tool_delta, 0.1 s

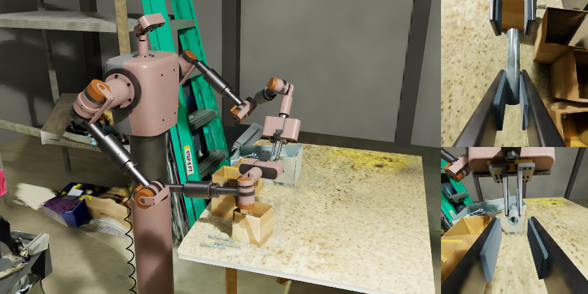R 191 660 1653, 38 12 92, 92 0 -38, 26. L 216 666 1716, -23 79 -57, -93 1 37, 11. Camera 862, 0 34 94, 100 0 0

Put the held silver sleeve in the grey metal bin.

R495485473499481500499 L451506463504480502489
